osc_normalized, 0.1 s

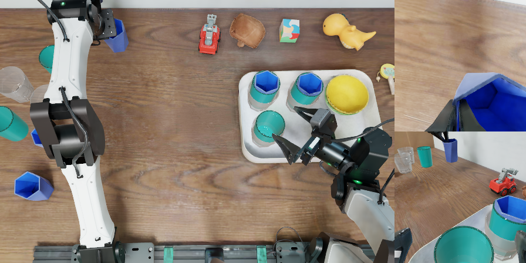R 298 -169 180, 63 75 -17, 76 -64 -2, 87. L 582 301 149, 49 6 -87, 16 -99 2, 5. Camera 35 51 906, 32 -1 -95, -1 -100 1

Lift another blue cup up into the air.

[0.000, 0.000, 0.000, 0.000, 0.000, 0.000, -0.90, 0.001, 0.000, 0.002, -0.005, -0.002, 0.000, 1.00]
